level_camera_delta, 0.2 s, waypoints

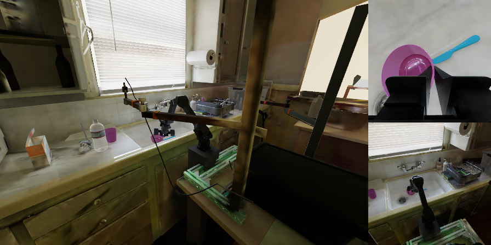R -191 582 1200, -26 82 52, 96 17 22, 2. Camera 643, 0 35 94, 100 -1 0

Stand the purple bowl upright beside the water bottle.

R474467470498484500498
